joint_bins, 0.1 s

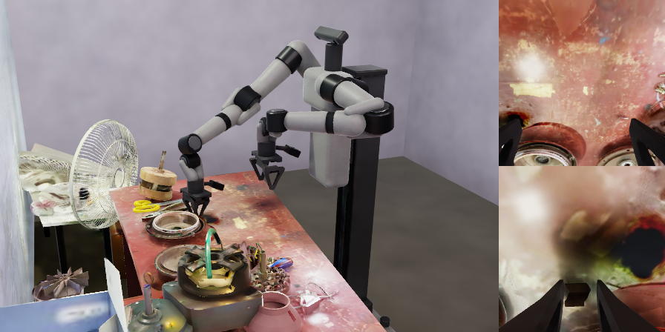R joints -49 -14 -36 -32 -122 -71 -23, 495 19 12, 2 2 -100, -35 94 1, 27. L joints -19 83 -16 -142 -20 -48 -86, 307 193 177, 0 3 -100, -1 100 3, 89. Camera 912 1700 821, -32 -88 -34, -94 34 0

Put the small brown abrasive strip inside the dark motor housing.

130 127 135 127 121 125 129 67 128 128 128 128 128 128 128 253
